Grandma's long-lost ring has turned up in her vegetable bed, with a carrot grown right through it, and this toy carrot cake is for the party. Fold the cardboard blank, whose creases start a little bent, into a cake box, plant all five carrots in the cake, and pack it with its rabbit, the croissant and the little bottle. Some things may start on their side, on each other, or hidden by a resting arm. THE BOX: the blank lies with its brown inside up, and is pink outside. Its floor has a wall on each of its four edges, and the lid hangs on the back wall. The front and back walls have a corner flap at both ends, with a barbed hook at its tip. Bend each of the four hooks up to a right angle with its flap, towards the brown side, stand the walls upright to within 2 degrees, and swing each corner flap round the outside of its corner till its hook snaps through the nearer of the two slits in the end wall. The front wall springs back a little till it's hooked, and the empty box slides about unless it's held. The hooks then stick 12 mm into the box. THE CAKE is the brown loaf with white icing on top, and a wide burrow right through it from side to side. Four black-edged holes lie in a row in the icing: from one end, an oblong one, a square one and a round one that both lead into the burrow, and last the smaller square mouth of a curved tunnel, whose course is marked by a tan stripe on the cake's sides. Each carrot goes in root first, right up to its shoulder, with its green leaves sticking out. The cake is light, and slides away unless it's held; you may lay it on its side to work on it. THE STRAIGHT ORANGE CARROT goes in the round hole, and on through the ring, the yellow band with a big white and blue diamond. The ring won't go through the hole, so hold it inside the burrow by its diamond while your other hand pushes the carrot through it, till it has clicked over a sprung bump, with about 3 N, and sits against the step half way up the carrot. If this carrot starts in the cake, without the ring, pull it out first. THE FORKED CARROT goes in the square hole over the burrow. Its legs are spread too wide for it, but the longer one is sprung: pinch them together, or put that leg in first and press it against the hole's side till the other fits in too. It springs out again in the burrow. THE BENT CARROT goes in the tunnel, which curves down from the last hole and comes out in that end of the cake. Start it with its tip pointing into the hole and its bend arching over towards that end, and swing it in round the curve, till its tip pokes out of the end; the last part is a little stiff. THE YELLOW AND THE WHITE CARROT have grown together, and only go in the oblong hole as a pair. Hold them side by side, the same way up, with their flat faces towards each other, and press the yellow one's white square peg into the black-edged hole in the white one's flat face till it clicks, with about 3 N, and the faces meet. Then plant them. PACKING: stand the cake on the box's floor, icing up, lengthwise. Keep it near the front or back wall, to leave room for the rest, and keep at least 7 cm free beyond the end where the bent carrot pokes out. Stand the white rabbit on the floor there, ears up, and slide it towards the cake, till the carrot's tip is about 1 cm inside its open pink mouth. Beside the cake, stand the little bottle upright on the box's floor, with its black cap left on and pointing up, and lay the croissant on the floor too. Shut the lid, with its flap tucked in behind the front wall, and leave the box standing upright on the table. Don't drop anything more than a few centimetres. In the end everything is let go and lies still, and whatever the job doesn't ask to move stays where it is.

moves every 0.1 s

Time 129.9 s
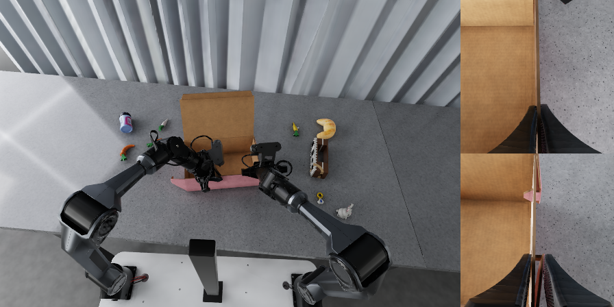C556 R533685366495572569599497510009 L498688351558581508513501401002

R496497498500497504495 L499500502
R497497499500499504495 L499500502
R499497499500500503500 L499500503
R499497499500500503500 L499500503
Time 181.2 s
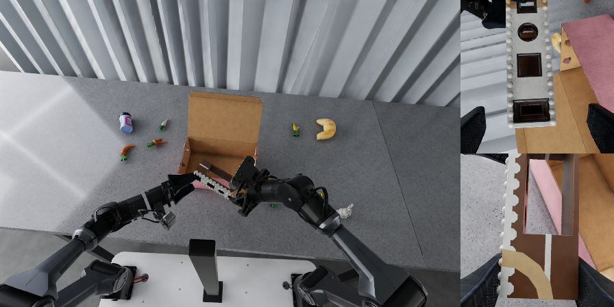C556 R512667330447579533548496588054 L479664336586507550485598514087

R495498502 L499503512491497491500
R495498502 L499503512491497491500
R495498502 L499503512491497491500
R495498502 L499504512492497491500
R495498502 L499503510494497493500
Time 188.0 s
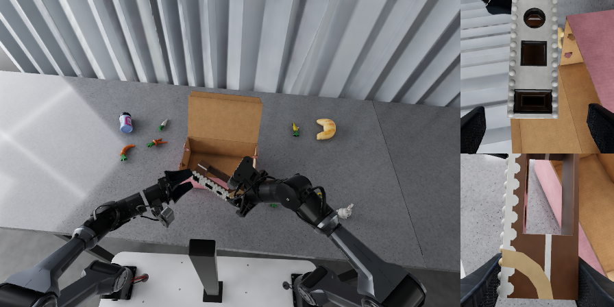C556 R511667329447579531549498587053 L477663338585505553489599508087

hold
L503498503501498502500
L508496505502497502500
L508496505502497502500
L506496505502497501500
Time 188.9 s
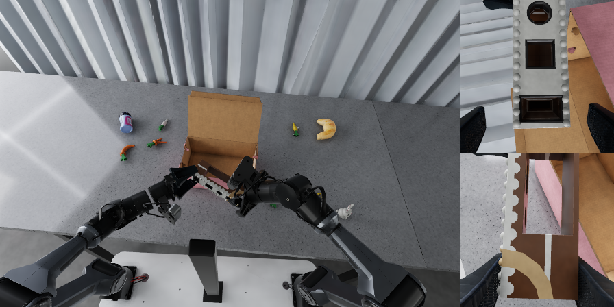C556 R511667329447579531549498587053 L481662341582506557487599510087

L512502508
L508501506
L505500502
L504500500
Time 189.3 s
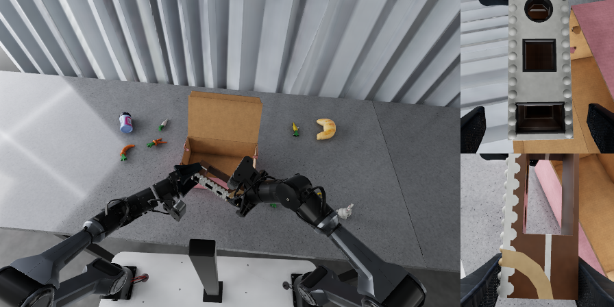C556 R511667329447579531549498587053 L483662343582506557487599509087

L503500499501501500460
L503500499501501500460
L503500499501502501460
L503501499501502501460
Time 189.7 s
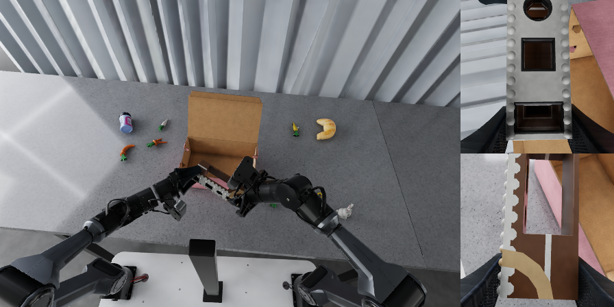C556 R511667329447579531549498587053 L483662343581506558487599509046

L503500498501502500460
L503500498501502500460
L503500498501502500460
L503500498
L503500498
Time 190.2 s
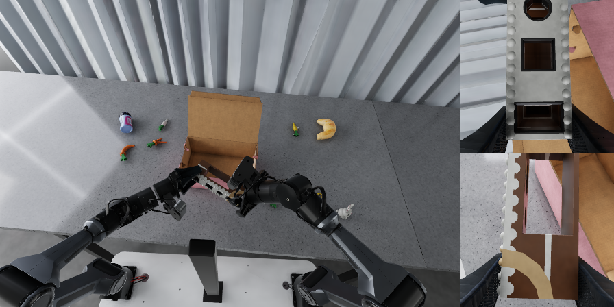C556 R511667329447579531549499587053 L483662343582506557487599509046

L502499498
L502499498
L502499498
L502499498
L502499498
L502499498
L502499498
L502499498
L501498498
L501499498
L501499498
L501499498
L501499499
L501498498
L501498498
L501499499
L501499498
L501499498
L501499498
L501498498
L501499498
L501499499
L501499499
L501499498
L501499498
L501499499
L501499498
L501499498
L501499498
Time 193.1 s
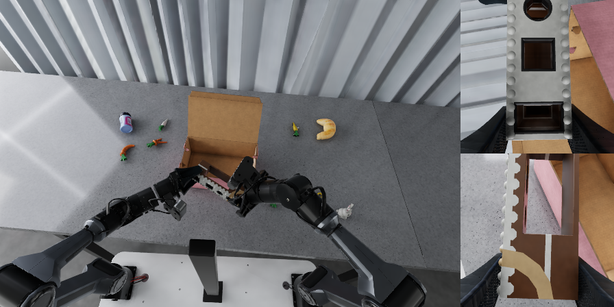C556 R511668329447579531549499587053 L483663344582506557487599509046

R500500500500500500532 L501499498
R500500500500500501532 L501499499
R500500500499500501525 L501499498
R502503499498501499505 L500496499
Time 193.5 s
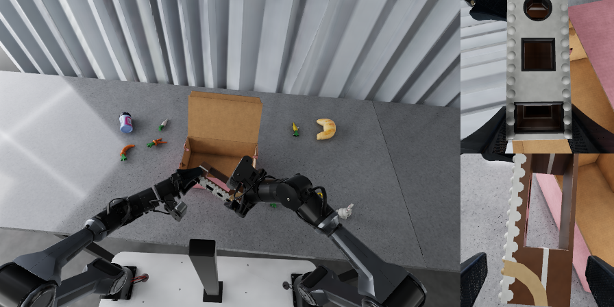C556 R509666329445577532547497588084 L484664343582507556484598511046

R504505499497502499500 L499495500499499497490
R505506499496503498500 L499495500498499497490
R505507499496503498500 L499495500498499497490
R506506499496503498500 L499495500498499496490
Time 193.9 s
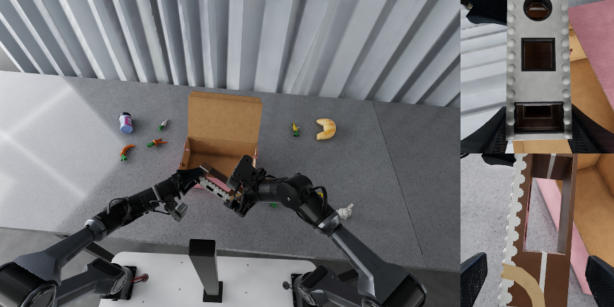C556 R509665330444577532546497589084 L484664343583508556483598512046

R508505498496503498500 L499495500498499496490
R515495494496503498500 L499494500498499496490
R522486489496503498500 L499494500498499496490
R523483488496503498500 L498495501498499496490
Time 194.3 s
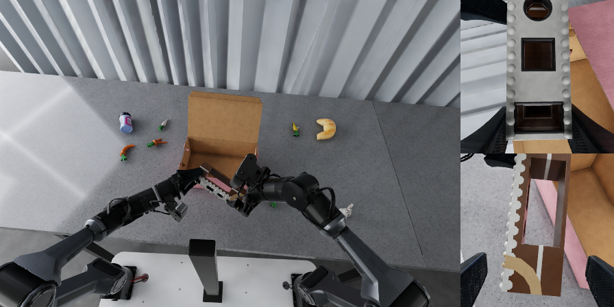C556 R512661328444576533547496588084 L484664343583508556483598512046

R521487488495503498500 L498495501498499496490
R515497492495503497500 L498494501498499496490
R510504495495503497500 L499494500498499496490
R507508497495503498500 L499494500498499496490
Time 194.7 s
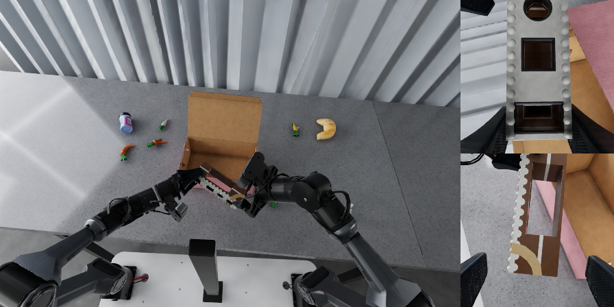C556 R515656326444576533547496588084 L484664343583508555483598512046

R507509498495503498500 L498494501498499496490
R506509498495503498500 L498494501498499496490
R506510498494503498500 L498494501498499496490
R506510498494503497500 L498494501498499496490
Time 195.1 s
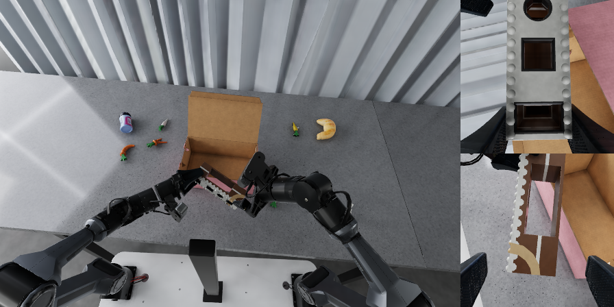C556 R515656326444576533547496588084 L484664343583508555482598512046

R506510498494503497500 L498494501498499496490
R505510498495503498500 L499493501498498496490
R505510499495503498500 L499493501498498495490
R505510499495503498500 L498494501498498496490
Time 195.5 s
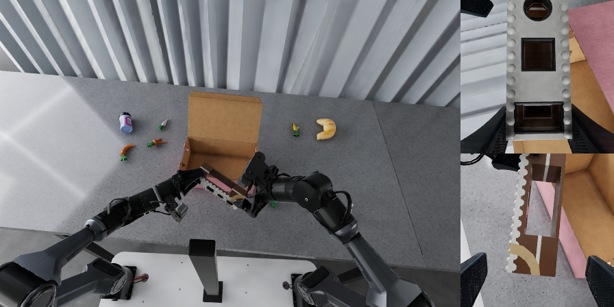C556 R515656326444576533546496588084 L485664343583508555483598513046

R505511499495503498500 L497494502498498496490
R505510499495503498500 L497494501497498496490
R505510499494504498500 L497494501497498496490
R505510499494504498500 L497494502497498496490
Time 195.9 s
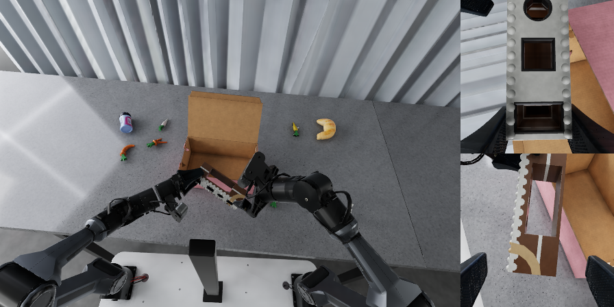C556 R515656326444576533546495589084 L484664343583508555483598512046

R505510499495504498500 L497494502498498496490
R505510499495503498500 L497494501498498496490
R505510499495503498500 L497494501498498496490
R505511499495503498500 L497494502498498496490
R505511499494504498500 L497494502498498496490
R505510499494504498500 L497494502498498496490
R505511499494504498500 L497494502498498496490
R505510499495503498500 L497494501498498496490
R505510499495503498500 L498494501498499496490
R505510499495504498500 L498495501499499497490
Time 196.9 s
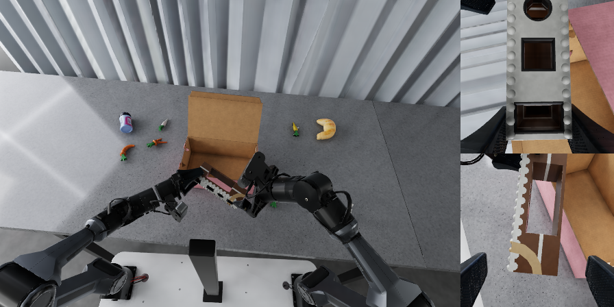C556 R515656326444576533546495589084 L484664343583508556484598511046

R505511499494504498500 L498495500
R505511499494504498500 L499495500
R505510499495503498500 L498480500
R505510499495503498500 L498465501499499498490
R505511499495504498500 L489454519496489496490
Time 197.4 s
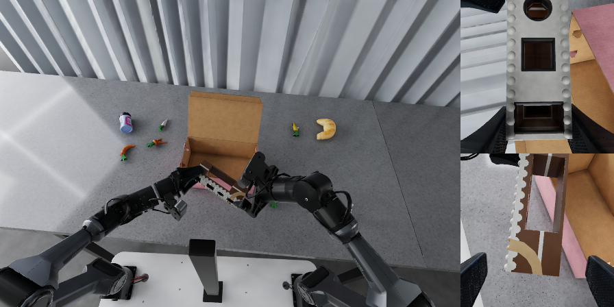C556 R515656326444576533546495589084 L484659343583508556485598509046

R505510499494504498500 L479450538494479494490
R505511499494504498500 L466462553486468494490
R505512497494503497500 L458473559480461493490
R505517491491501496500 L453482555472459486490
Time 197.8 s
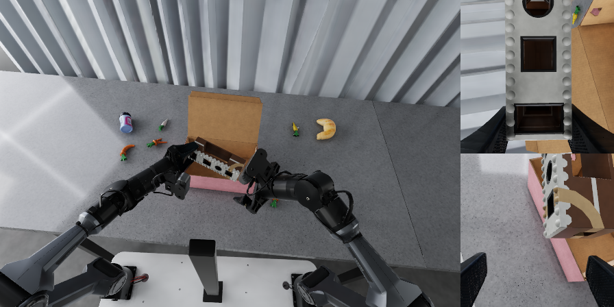C556 R516654328444574536548494588084 L478648357564513576489599492046

R505518490491501496500 L456493544471459479490
R504515494493502497500 L474499522481474486490
R504514496493503497500 L485497510490486495490
R504514496493503497500 L489492504495496501490
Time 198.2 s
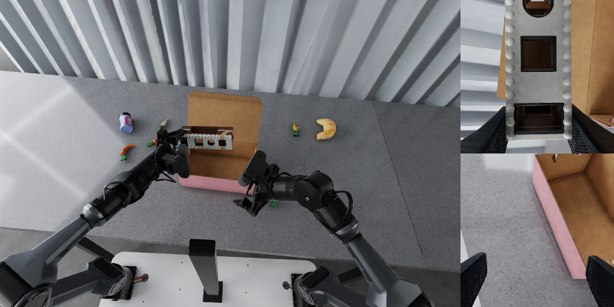C556 R516655327444575534547495588084 L471650365544524587509595469046

R504514496493503497500 L492505499485496505490
R505514496493503497500 L494521495474495508490
R505514496494503497500 L508537479460498505490
R505514496494503497500 L522545463455502500490
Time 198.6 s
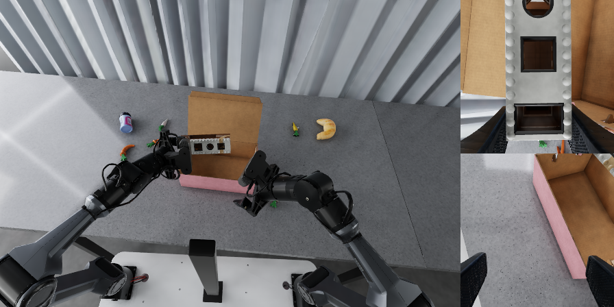C556 R516655327444575534547495588084 L471660361537554575508579439046

R505514496493503497500 L532538449458507497490
R505513497494503497500 L537530443461510495490
R505513497494503497500 L539518439466514494490
R504513497494503497500 L538511437469516494490
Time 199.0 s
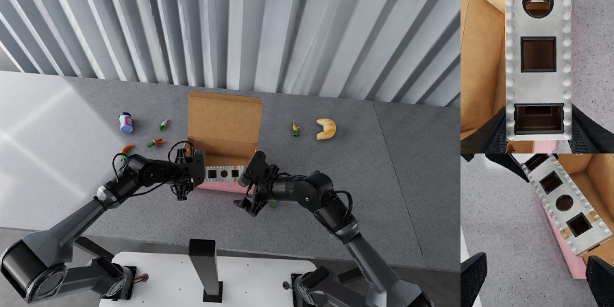C556 R515655327444575534547495588084 L483671343547579539504542410046

R505513497494503497500 L531511443473517496490
R505513497494503497500 L525515449476517498490
R505513497494503497500 L515533463478516503490
R505513497494503497500 L507549474480516507490
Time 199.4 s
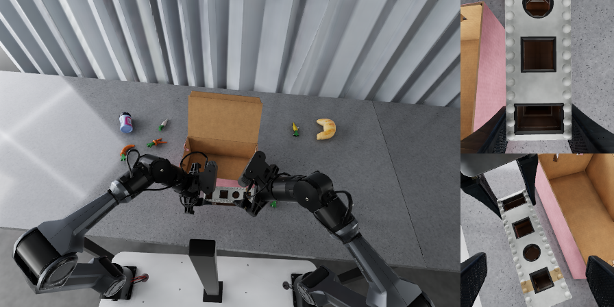C556 R515655327444575534547495588084 L491679331552585511491518402046

R505513497494503497500 L501552481483514508490
R505513497494503497500 L496550483485512509490
R506513500494504497500 L494531484489509506490
R507512504496504498500 L494514486492506503490
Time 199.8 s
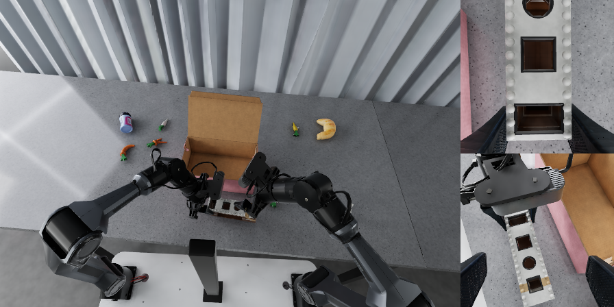C556 R516657326446577532549498587084 L492694330546589497482506402046

R517516518496510497500 L494502486495505502490
R528522531495517496500 L494498485495504501490
R541529542494524495500 L493497484495504501490
R550534547494528495500 L493497484495505501490
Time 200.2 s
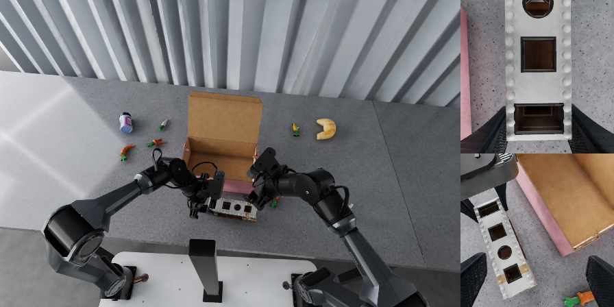C556 R528665337457582539567500574084 L493694330546589496482505402046

R557536545494529495500 L493497484495505501490
R562536541494529495500 L493497483495505502490
R566536534494529495500 L493498483495504502490
R568536529494529496500 L493498483495504502490
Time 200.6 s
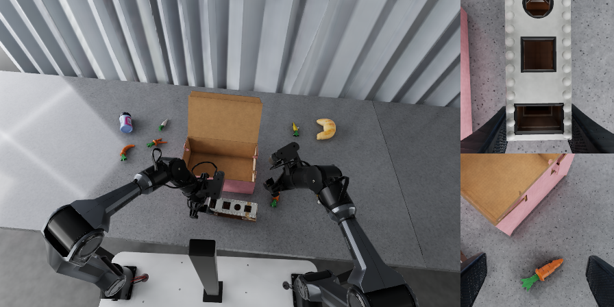C556 R546675347472586544586501552084 L493694330546589497482506402046

R571536521493528496460 L493498483495504502490
R573536515493528496460 L493497483495504502490
R574536507493527496472 L493498483495505502490
R574537501492527496491 L493498483495505502490
